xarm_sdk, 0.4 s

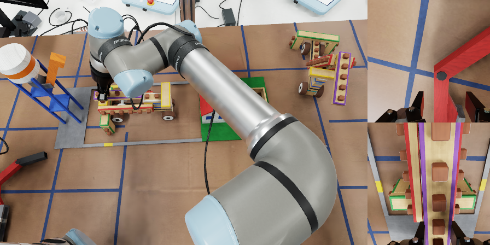R 600 280 164, 0 36 -93, -100 -2 -1, 31. L 328 668 80, -23 3 -97, 21 -97 -8, 54. Camera 192 -19 828, 41 5 -91, 0 -100 -5
right.set_servo_cartesian([599.8, 280.2, 163.8, -179.6, 21.2, -88.5])
right.set_gripper_position(303)
left.set_servo_cartesian([328.3, 667.7, 79.9, -175.1, 12.6, 13.4])
left.set_gripper_position(519)

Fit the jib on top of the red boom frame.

right.set_servo_cartesian([602.1, 284.3, 159.1, -179.8, 21.2, -88.6])
right.set_gripper_position(0)
left.set_servo_cartesian([328.3, 667.8, 79.9, -175.1, 12.6, 13.4])
